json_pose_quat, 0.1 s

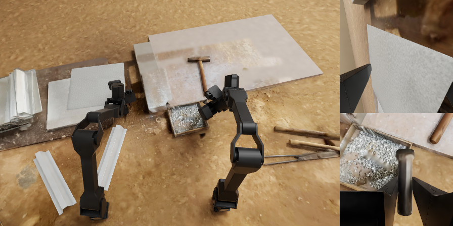R 408 -258 107, 42 26 -87, 52 -86 -1, 15. L 574 207 35, 82 17 -54, -53 -11 -84, 86. Camera -119 -40 925, 53 -2 -85, -6 -100 -1
{"right": {"position": [0.408, -0.258, 0.107], "rotation": [0.073, -0.931, -0.259, -0.247], "gripper": 0.015}, "left": {"position": [0.574, 0.207, 0.035], "rotation": [0.372, -0.682, 0.553, -0.301], "gripper": 0.086}}

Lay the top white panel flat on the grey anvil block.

{"right": {"gripper": 0.000}, "left": {"position": [0.575, 0.206, 0.049], "rotation": [0.392, -0.667, 0.546, -0.321]}}
